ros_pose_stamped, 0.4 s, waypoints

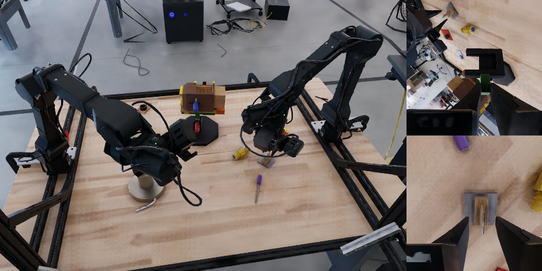R -60 -212 50, 1 0 -100, 75 66 1, 27. L -143 86 202, 56 -56 -61, 7 76 -64, 9. Camera -659 95 726, 72 -11 -69, -15 -99 0
right_pose: {position: {x: -0.0602, y: -0.2124, z: 0.0502}, orientation: {x: 0.414, y: 0.910, z: 0.003, w: 0.003}}
right_gripper: {position: 0.0268}
left_pose: {position: {x: -0.1434, y: 0.0862, z: 0.2016}, orientation: {x: -0.067, y: 0.894, z: -0.336, w: 0.289}}
left_gripper: {position: 0.0091}

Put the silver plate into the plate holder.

right_pose: {position: {x: -0.0599, y: -0.2123, z: 0.0464}, orientation: {x: 0.413, y: 0.911, z: 0.003, w: 0.002}}
right_gripper: {position: 0.0000}
left_pose: {position: {x: -0.1435, y: 0.0862, z: 0.2015}, orientation: {x: -0.067, y: 0.894, z: -0.336, w: 0.289}}
left_gripper: {position: 0.0000}
